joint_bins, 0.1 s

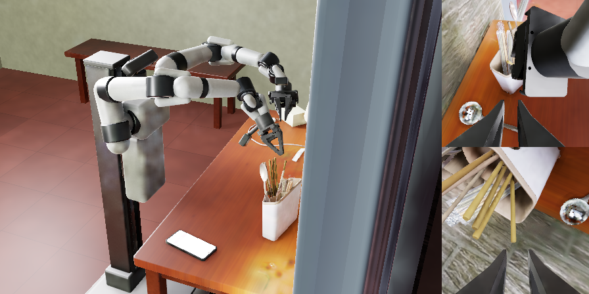R joints -109 14 -85 -80 -38 -39 -66, 556 20 230, 63 -28 -73, -13 88 -45, 20. L joints -69 73 -46 -109 60 20 -54, 525 126 303, 27 -80 -53, -96 -26 -11, 13. Torso joints 480. Base. Camera 1034 -1515 1133, -36 80 -49, 91 41 0

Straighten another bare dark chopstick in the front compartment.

130 128 127 128 125 129 128 58 128 128 128 128 128 128 128 36 128 128 128 128
